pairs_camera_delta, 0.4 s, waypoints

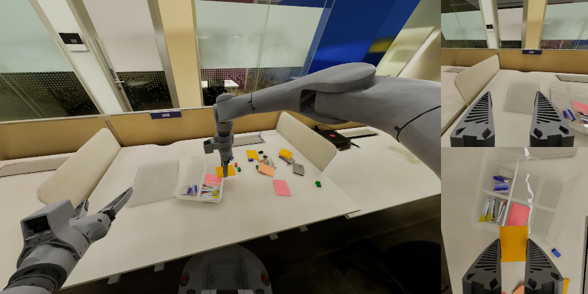R 20 127 686, 2 78 63, -15 -62 77, 71. L -384 170 426, -33 -22 92, 93 -22 28, 119. Base. Camera 631, 0 -78 -62

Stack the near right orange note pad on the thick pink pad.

R: position x=-52 y=+0 z=+9 rotation rx=-0.1 ry=+7.0 rz=+6.6 grip=-10 | L: position x=+0 y=+0 z=+0 grip=-1 | base forward=+0 left=+0 turn_left=+0.0
